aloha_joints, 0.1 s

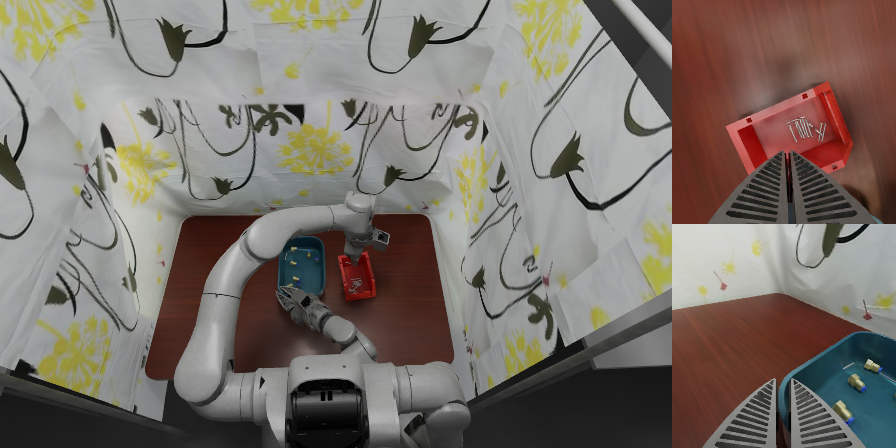R joints -93 -11 -37 -135 -19 -45 18, 402 145 62, 63 62 -46, 73 -68 9, 12. L joints -34 -8 116 -69 -50 49 -58, 481 -112 107, 0 0 -100, -96 27 0, 2. Camera -135 -3 1289, 55 -4 -83, -5 -100 1
[-0.597, -0.137, 2.027, -1.208, -0.869, 0.861, -1.014, 0.02, -1.620, -0.196, -0.638, -2.354, -0.338, -0.788, 0.316, 0.10]

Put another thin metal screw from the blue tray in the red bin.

[-0.520, -0.213, 2.013, -1.120, -0.894, 0.941, -0.957, 0.01, -1.620, -0.196, -0.638, -2.354, -0.338, -0.788, 0.316, 0.07]
